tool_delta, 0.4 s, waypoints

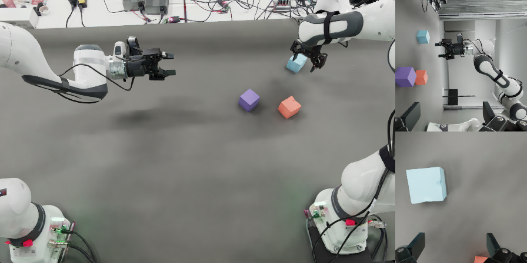R 449 919 776, 3 100 -5, 69 -5 -72, 85. L -87 776 662, 100 1 6, 1 -100 0, 85. Camera 1033, 0 89 45, 100 0 0

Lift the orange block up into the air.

R365568509506500519500 L500500500500500500500
